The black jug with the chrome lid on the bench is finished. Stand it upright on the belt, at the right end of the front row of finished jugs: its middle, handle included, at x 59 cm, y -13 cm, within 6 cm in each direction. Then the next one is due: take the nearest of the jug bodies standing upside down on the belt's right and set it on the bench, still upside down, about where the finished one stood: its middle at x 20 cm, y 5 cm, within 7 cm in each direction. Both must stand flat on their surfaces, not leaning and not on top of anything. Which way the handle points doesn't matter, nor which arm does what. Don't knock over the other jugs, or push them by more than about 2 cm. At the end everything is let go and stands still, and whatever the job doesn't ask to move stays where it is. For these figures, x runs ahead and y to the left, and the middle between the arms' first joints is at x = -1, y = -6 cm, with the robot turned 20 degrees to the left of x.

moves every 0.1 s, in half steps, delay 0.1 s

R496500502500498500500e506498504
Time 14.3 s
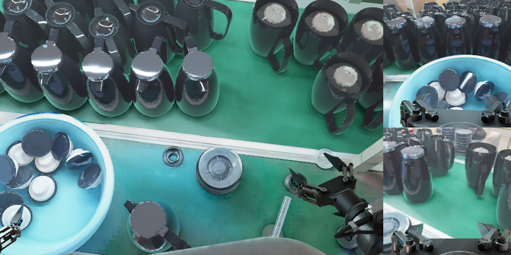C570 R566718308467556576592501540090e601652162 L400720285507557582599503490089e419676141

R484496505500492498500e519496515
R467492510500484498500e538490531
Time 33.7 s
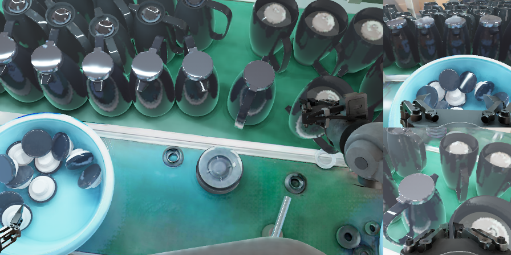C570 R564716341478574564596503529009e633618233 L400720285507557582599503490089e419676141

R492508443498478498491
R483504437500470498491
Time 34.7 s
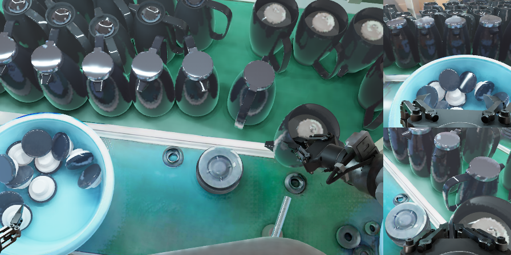C570 R553714317452574547572502570009e628598222 L400720285507557582599503490089e419676141

R474488448498470500491
R477490460498478502491
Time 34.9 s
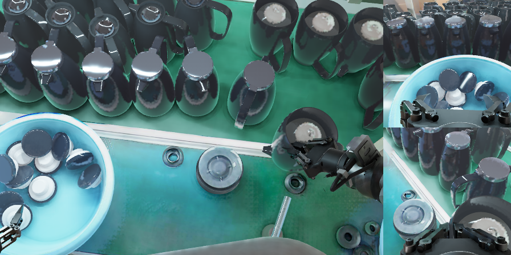C570 R550713311448575541564502577009e627596221 L400720285507557582599503490089e419676141

R476482470500480500491
R467472461500470500491
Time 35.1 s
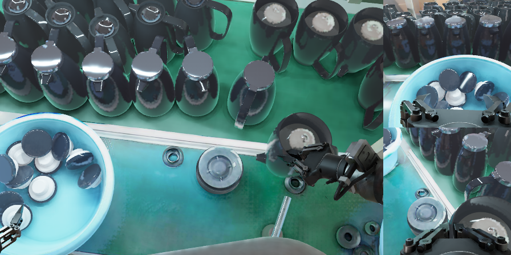C570 R549711309446575538558502581009e626594220 L400720285507557582599503490089e419676141

R468476470500478502491
R468478476500480500491
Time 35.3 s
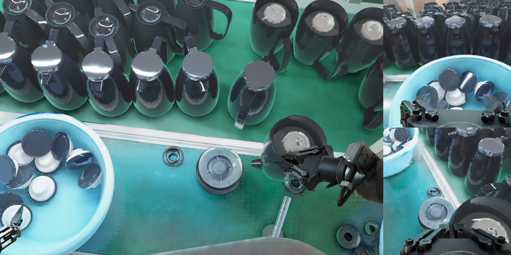C570 R544709305442575532550502587009e625593220 L400720285507557582599503490089e419676141

R456476469500472500491
R456478473500476502491
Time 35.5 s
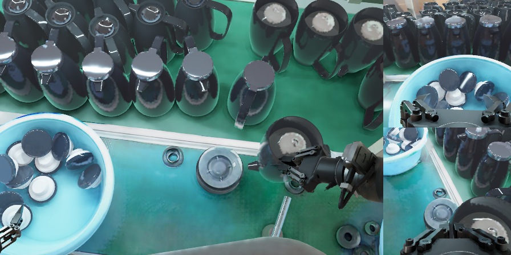C570 R541706301439575526541502591009e625593219 L400720285507557582599503490089e419676141

R456482475500478502491
R446484466500472502491
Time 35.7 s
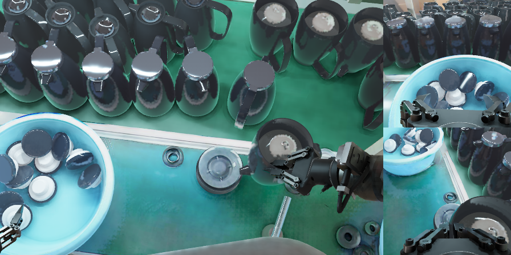C570 R538705300438576522534501594009e626594220 L400720285507557582599503490089e419676141

R446484468500474504491
R444490470498476502491
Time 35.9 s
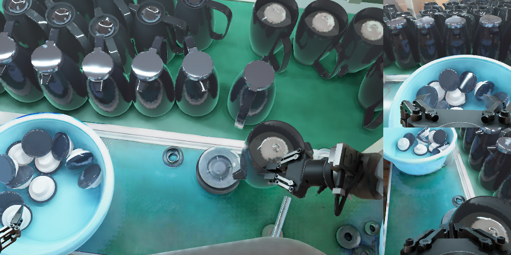C570 R532703296435575515524501597009e627596222 L400720285507557582599503490089e419676141

R438494469498474500491
R432490467498474504491
